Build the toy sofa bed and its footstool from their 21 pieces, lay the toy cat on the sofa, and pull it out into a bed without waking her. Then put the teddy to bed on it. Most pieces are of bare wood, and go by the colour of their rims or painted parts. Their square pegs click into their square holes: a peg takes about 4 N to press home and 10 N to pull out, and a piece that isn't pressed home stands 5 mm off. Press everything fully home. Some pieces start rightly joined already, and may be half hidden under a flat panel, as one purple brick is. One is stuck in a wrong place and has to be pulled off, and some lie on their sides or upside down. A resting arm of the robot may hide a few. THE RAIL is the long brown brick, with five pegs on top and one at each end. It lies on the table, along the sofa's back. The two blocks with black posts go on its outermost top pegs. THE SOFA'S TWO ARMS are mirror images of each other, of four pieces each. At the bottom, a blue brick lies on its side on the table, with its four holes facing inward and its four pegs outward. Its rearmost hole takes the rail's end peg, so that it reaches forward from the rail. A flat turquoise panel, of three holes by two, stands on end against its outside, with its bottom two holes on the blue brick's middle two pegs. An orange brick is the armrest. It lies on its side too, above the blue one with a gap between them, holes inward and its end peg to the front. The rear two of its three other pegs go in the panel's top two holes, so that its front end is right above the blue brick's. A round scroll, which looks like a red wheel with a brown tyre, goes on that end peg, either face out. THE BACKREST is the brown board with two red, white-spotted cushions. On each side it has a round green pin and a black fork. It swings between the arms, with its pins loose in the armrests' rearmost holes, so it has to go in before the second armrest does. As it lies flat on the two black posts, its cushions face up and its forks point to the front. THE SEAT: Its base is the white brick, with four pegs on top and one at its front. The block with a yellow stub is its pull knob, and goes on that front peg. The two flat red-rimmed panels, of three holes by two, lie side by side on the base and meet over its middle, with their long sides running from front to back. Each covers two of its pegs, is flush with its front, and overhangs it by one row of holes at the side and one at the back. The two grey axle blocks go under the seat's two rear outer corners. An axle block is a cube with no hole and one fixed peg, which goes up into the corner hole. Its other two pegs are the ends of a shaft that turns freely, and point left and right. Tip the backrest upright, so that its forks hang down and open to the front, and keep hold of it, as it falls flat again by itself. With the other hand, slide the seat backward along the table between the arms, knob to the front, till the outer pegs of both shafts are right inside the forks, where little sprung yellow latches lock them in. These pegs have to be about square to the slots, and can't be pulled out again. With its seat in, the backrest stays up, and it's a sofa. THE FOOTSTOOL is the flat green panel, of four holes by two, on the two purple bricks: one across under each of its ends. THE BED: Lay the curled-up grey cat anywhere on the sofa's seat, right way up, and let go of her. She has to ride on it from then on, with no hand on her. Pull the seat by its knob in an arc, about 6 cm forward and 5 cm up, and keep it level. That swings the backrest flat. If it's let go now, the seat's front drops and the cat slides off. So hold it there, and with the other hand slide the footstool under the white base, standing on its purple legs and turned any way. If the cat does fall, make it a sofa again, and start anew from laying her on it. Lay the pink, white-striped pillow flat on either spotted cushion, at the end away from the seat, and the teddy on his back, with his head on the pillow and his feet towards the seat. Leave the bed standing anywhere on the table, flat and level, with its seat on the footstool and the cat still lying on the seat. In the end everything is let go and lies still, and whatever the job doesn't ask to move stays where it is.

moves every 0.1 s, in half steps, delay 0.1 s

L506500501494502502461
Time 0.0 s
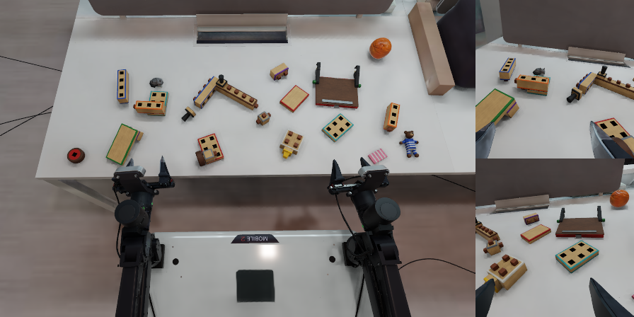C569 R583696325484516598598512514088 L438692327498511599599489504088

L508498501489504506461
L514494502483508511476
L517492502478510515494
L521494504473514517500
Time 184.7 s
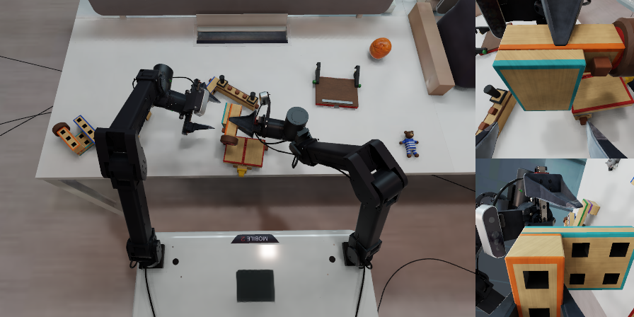C569 R496689352402501521507596526031 L489697361587549494478528406082

R497488500
R497490500
R497490500
R497488500
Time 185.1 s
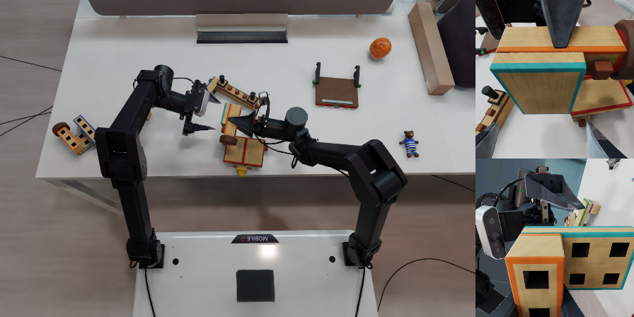C569 R495688352402501521506597525031 L489697360588548494479527406082

R497492500
R500494500
hold
hold
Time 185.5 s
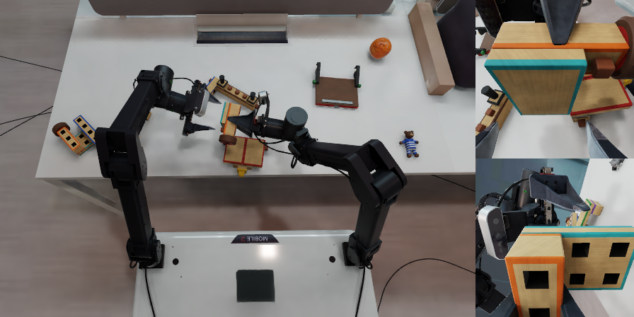C569 R495687352402500521506596526031 L489697360588548494479527406082

hold
L511506501502502499500
L521510501
L518510501
L516510500
L514510502
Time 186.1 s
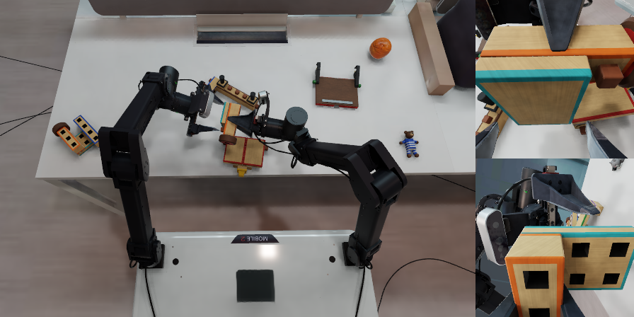C569 R495687352402500521506596526031 L493698360588547493477527406082

L514508502
L508504501
L508504501
L510504500
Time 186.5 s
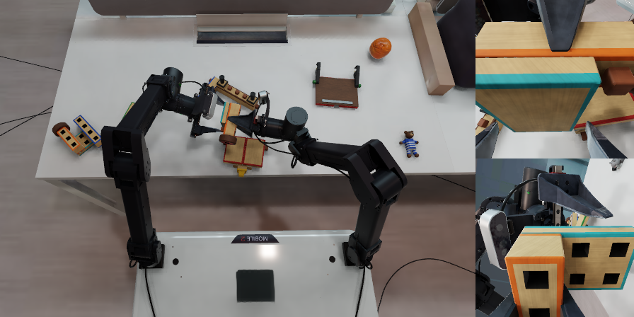C569 R495687352402500521506596526031 L495700360588547493478527406082

L511504501
L511502501
L507500502
hold
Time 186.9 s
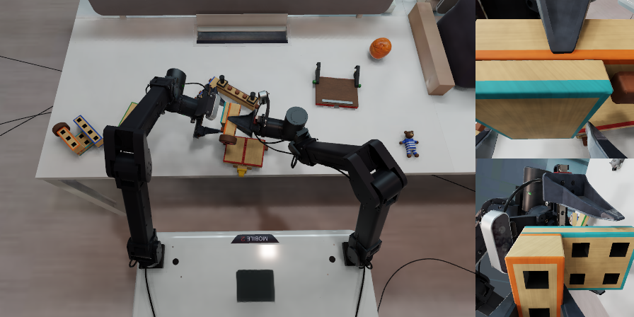C569 R495687352402500521506596526031 L497701359588547493478526406082

hold
hold
L498498501503500500460
L498500501503500500460
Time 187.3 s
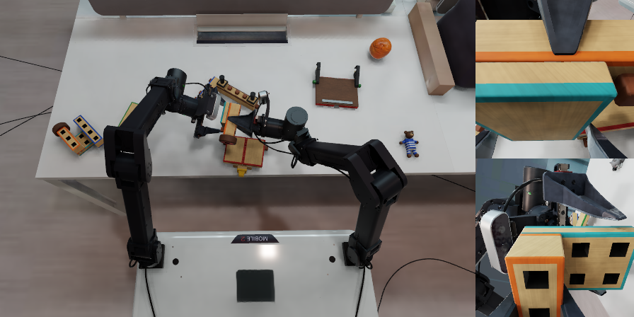C569 R495687352402500521505596526031 L497701360588547493478527406075

L498500501501500502460
L498500501501500502460
L498500501501500502460
L498500501501500502460
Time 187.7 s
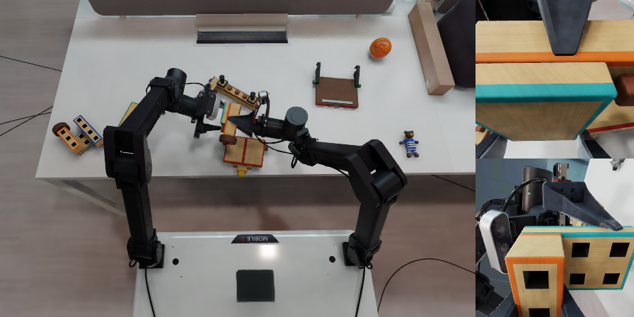C569 R495687352402500520505596526031 L497701360588547493478527406063

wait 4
R500502500497500500520
R500502500497500500520
R500502500497500500516
R499506498 L503494497
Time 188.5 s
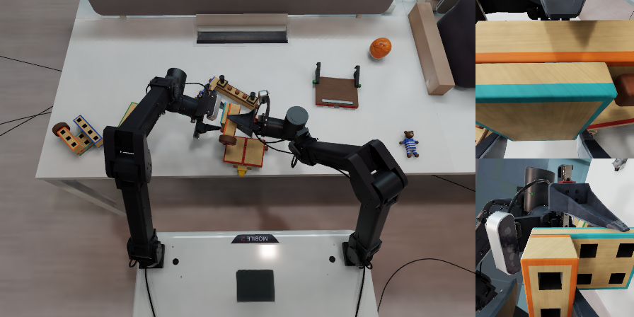C569 R495686352402499521505596527049 L497702360587549494478527406063

R519502495 L503494497
R539496491 L503494497
R550492488 L503494497
R551490487
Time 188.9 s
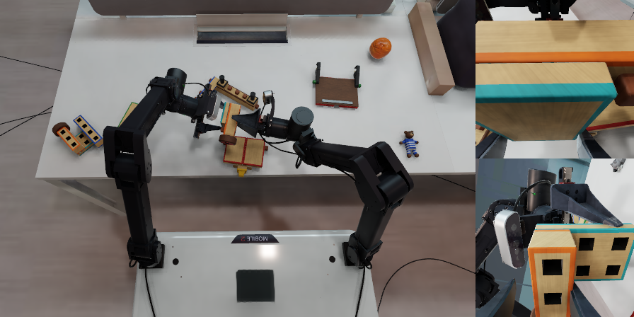C569 R500685352402499521505596526050 L497701360587548493478527406063

R533498496503500495500
R515506506508502491500
R508514517516506485500
R512510524523508484500
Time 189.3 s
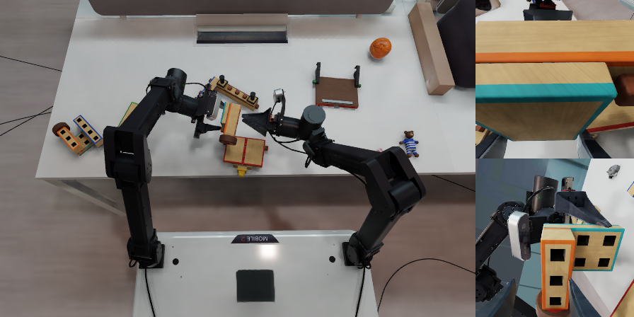C569 R506684352403501522508595530050 L497701359588548493478527406063

R515510532528510480500
R518514535530512476500
R519516536530510473500
R519518536531508472500
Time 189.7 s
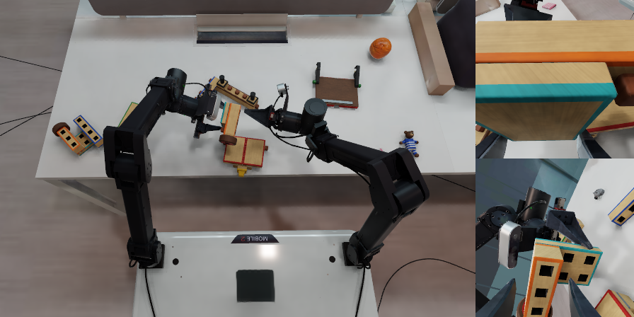C569 R509684358405508529522586545050 L497701359588548493478527406063

R518522535531508472500
R518524535530506471500
R518528535529506469500
R519532536526504469500
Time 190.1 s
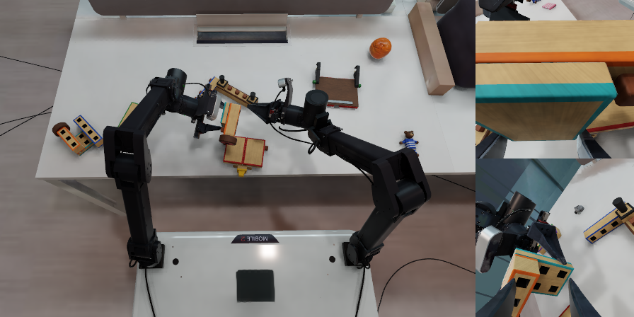C569 R512686365408517536537570561050 L497701359588548493478527406063

R519540533525502467500
R519542533525502467500
R518544532525500467500
R518546532524498466500
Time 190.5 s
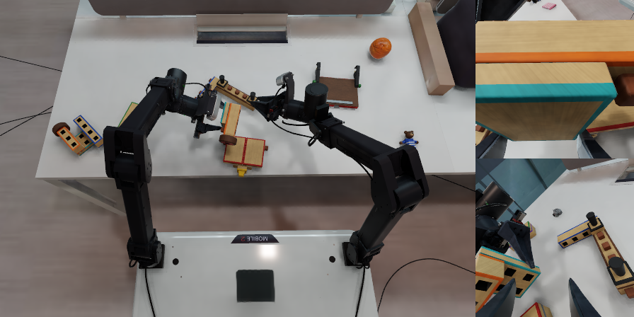C569 R516690372413527542550550571050 L497701359588548493478527406063

R519546533524496466500
R519548533524496466500
R518552532522494464500
R518552532521492462500
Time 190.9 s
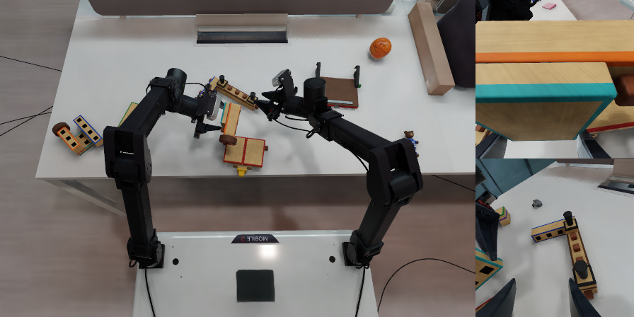C569 R519697379419537546556527578050 L497701359588548493478527406063

R515556534520492464500
R512562534520490464500
R495562529511492476500
R482552522504496486500
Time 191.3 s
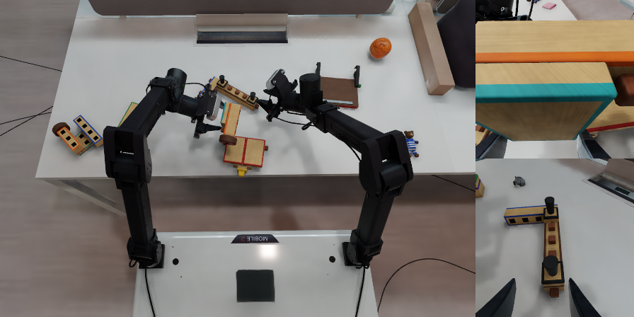C569 R521705386426547548556504583050 L497701359588548493478527406063

R477542516501496492500
R479532512501496494500
R488524510
R489524506
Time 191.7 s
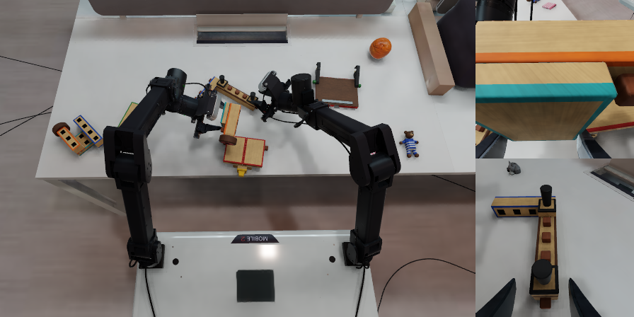C569 R518711389427550547554499584050 L497701359588548493478527406063

R488522504
R488522502
R490520503
R490520503
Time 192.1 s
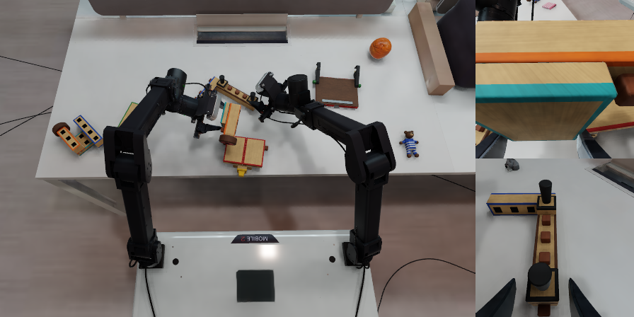C569 R516714390427550547554499584050 L497701359588548493478527406063

R490520503
R493518501
R497512500
R499510498
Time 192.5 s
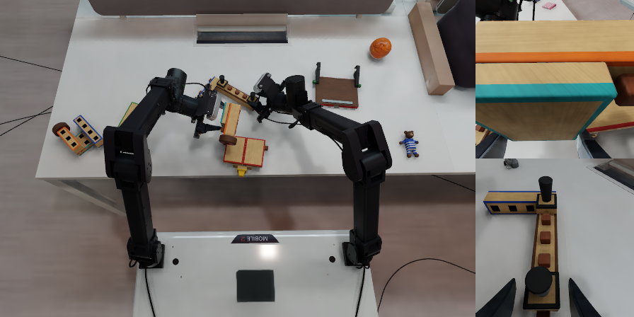C569 R515716391427550547553498584050 L497701359588548493478527406063

R499510498
R499510498
R499510498
R499508498
R499504498
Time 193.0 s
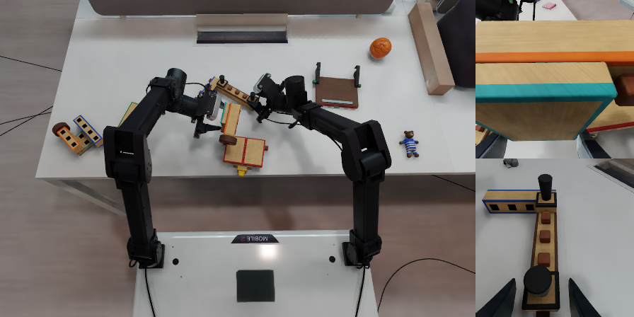C569 R515717391427551547553499584050 L497701359588548493478527406063

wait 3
R491512505
R483520511
R483518508
R486514508
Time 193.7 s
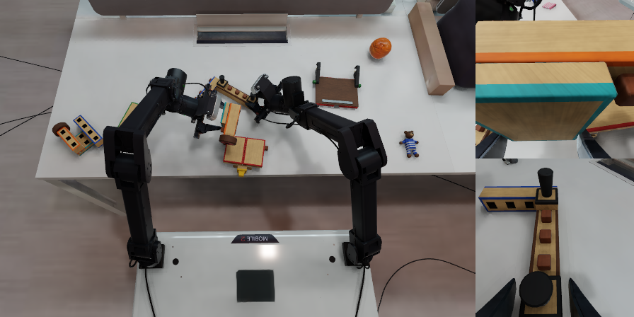C569 R513720392427552546553500585050 L497701359588548493478527406063

R487508513
R489510512
R489508509
R490506510
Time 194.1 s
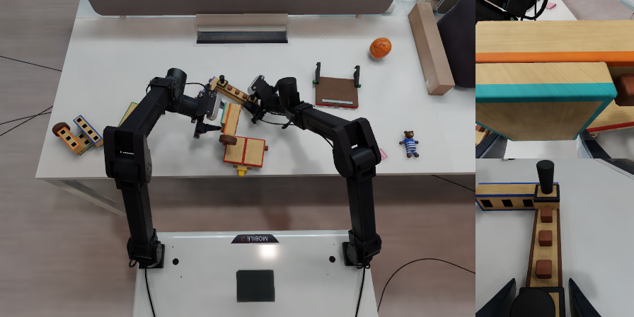C569 R510723393428552546553500585050 L497701359588548493478527406063

R493502508
R495504507
R492506509
R493504508
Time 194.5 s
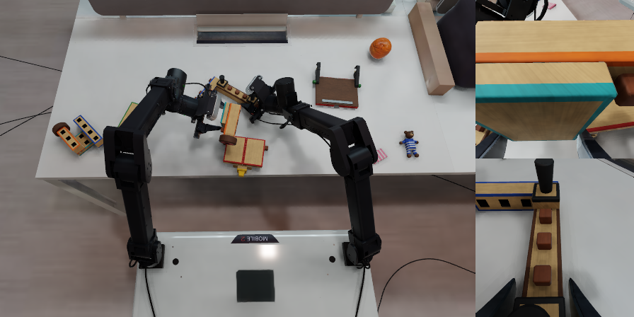C569 R509724394427551546553500585050 L497701359588548493478527406063

R497500503
R500496503
R500496503
R500496503
R500496503
hold
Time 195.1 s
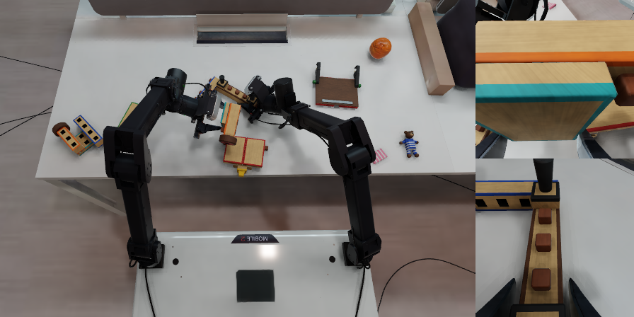C569 R508725395428551546553500585050 L497701359588548493478527406063

R500498500503500500460
R500498500501500502460
R500500500500500500465
R502500499500500500470
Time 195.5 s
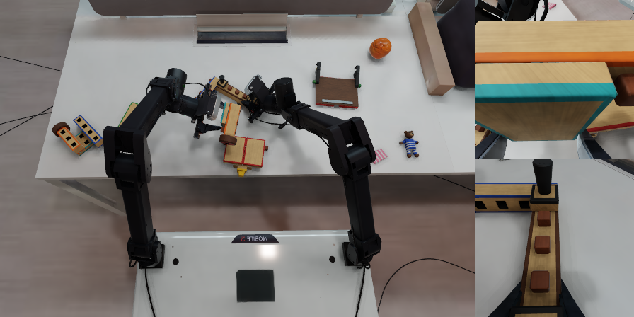C569 R508724395427551547554499584031 L497701359588548493478527406063

R502500499500500500470
R502500499500500500470
hold
hold
hold
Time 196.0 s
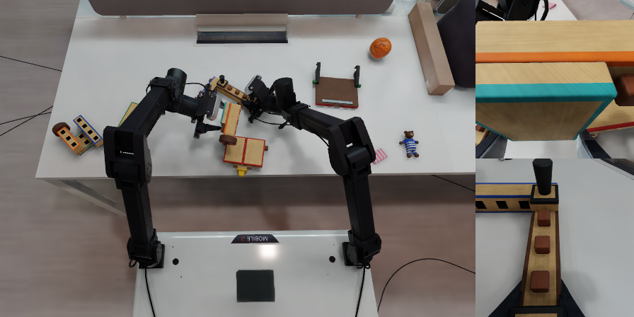C569 R508724395427550547554499584031 L497701359588548493478527406063

hold
R502484499
R503466497
R512464490499488498490
R519462485503478500490
R525468477504466502490
